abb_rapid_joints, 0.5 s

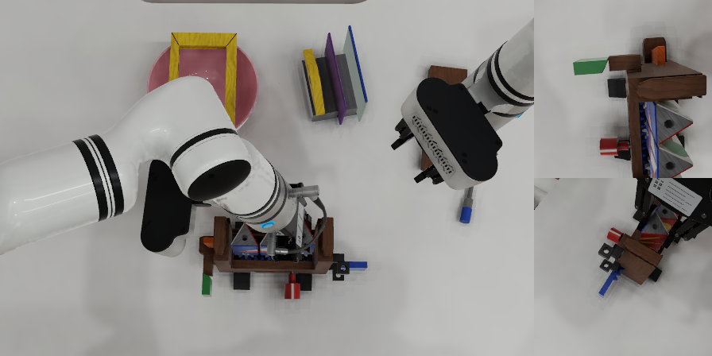R joints 68 83 -136 -43 -79 -79 77, 405 -162 179, -5 25 -97, 83 55 10, 39. L joints -78 -100 148 63 -89 -58 211, 325 -34 132, -2 -28 -96, 100 -8 0, 28. Camera 165 5 950, 27 0 -96, 0 -100 0
T_ROB_R: MoveAbsJ [68.1,82.9,-135.9,-42.7,-79.1,-78.5,76.5], vmax, fine, tool0;
T_ROB_R: g_MoveTo 38.7;
T_ROB_L: MoveAbsJ [-78.0,-100.2,148.3,63.4,-89.4,-58.1,211.4], vmax, fine, tool0;
T_ROB_L: g_MoveTo 28.0;

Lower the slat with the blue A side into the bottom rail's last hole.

T_ROB_R: g_MoveTo 38.5;
T_ROB_L: MoveAbsJ [-77.5,-101.1,148.7,62.5,-89.1,-57.5,212.1], vmax, fine, tool0;
T_ROB_L: g_MoveTo 0.0;
